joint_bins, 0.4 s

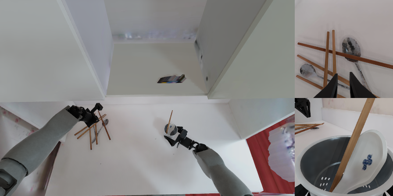R joints 0 -16 24 55 -15 36 41, 478 -74 54, 57 82 -9, 82 -57 -1, 76. L joints 19 48 -44 -68 15 30 37, 548 389 78, 24 -25 -94, -73 -68 0, 17. Torso joints -76. Base. Camera 163 60 943, 54 0 -84, 0 -100 0

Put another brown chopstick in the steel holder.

128 128 128 128 128 128 128 178 135 121 126 147 124 119 131 47 128 128 128 128
